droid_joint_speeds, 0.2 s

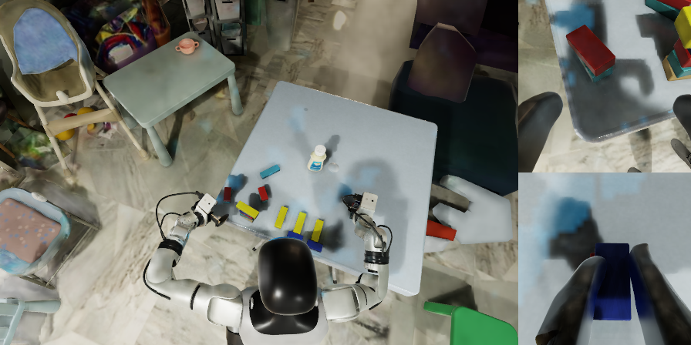R joints -24 -48 -17 -2 68 61 -33, 326 -323 51, 69 -24 -69, -34 -94 0, 26. L joints -49 79 -53 8 -66 12 -27, 337 194 59, 55 -52 -65, -69 -73 0, 77. Camera -37 54 1019, 47 -1 -88, -3 -100 0

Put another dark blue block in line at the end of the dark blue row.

[0.00, -0.09, -0.06, -0.08, 0.10, 0.15, 0.00, 1.00, 0.00, 0.00, 0.00, 0.00, 0.00, 0.00, 0.00, 0.00]
